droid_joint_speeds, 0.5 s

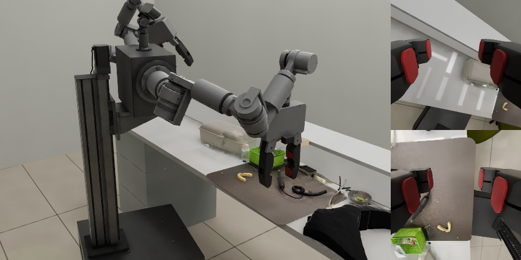R joints -25 29 62 -96 81 129 106, 444 -517 140, 2 3 -100, -99 -16 -2, 106. L joints -77 18 7 -110 65 -116 98, 410 502 378, 56 0 -83, 49 -81 33, 106. Torso joints 513. Base. Camera -345 -1733 848, 33 88 -34, 94 -35 0

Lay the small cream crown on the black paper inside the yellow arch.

[-0.01, -0.16, 0.04, -0.12, 0.13, 0.05, -0.13, 0.00, 0.00, 0.00, 0.00, 0.00, 0.00, 0.00, 0.00, 0.00, 0.000, 0.000, 0.000, -0.007]
